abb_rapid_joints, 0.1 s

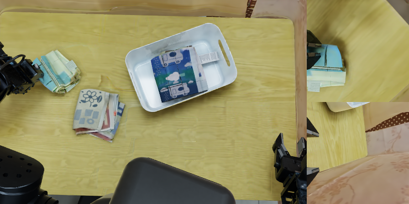R joints 43 -21 -13 -141 -24 42 1, 330 -286 186, 81 14 -58, 16 -99 -1, 51. L joints -32 91 -87 -111 153 -9 28, 259 466 76, 23 3 -97, 86 -48 19, 10. Camera 149 39 1168, 15 6 -99, 36 -93 0
T_ROB_R: MoveAbsJ [43.2,-20.8,-13.2,-140.9,-23.7,42.2,1.4], vmax, fine, tool0;
T_ROB_R: g_MoveTo 50.7;
T_ROB_L: MoveAbsJ [-32.3,91.4,-87.2,-111.3,152.6,-9.3,27.6], vmax, fine, tool0;
T_ROB_L: g_MoveTo 9.6;

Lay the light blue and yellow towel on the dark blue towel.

T_ROB_R: g_MoveTo 50.3;
T_ROB_L: MoveAbsJ [-35.4,94.7,-83.8,-116.7,154.1,-8.8,33.0], vmax, fine, tool0;
T_ROB_L: g_MoveTo 0.0;
